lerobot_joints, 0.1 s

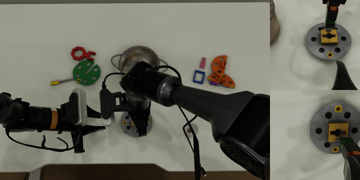R joints 51 119 -79 -2 52 -48, 249 -1 116, 2 1 -100, 99 17 2, 16. L joints -9 113 -24 74 -52 -4, 219 101 100, 12 -81 -58, -99 -15 0, 27. Camera 6 -3 885, 37 1 -93, 3 -100 0
{"right_j1.pos": 51.1, "right_j2.pos": 119.4, "right_j3.pos": -78.9, "right_j4.pos": -1.8, "right_j5.pos": 52.2, "right_j6.pos": -47.5, "right_grip.pos": 16, "left_j1.pos": -9.0, "left_j2.pos": 112.9, "left_j3.pos": -24.5, "left_j4.pos": 74.2, "left_j5.pos": -52.1, "left_j6.pos": -4.3, "left_grip.pos": 27}

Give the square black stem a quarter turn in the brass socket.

{"right_j1.pos": 51.1, "right_j2.pos": 119.8, "right_j3.pos": -78.8, "right_j4.pos": -1.7, "right_j5.pos": 52.0, "right_j6.pos": -47.8, "right_grip.pos": 9, "left_j1.pos": -8.7, "left_j2.pos": 113.2, "left_j3.pos": -24.4, "left_j4.pos": 74.1, "left_j5.pos": -52.5, "left_j6.pos": -4.5, "left_grip.pos": 27}
